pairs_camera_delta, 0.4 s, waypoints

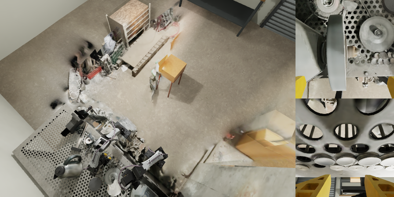R -401 587 1496, 33 -3 94, -77 -58 25, 38. L -145 649 1165, -31 68 67, -76 -60 26, 94. Camera 1639, 0 -40 -92

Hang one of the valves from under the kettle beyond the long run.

R: position x=-71 y=+94 z=-51 rotation rx=-19.6 ry=-14.3 rz=+3.9 grip=+6 | L: position x=+0 y=+0 z=+0
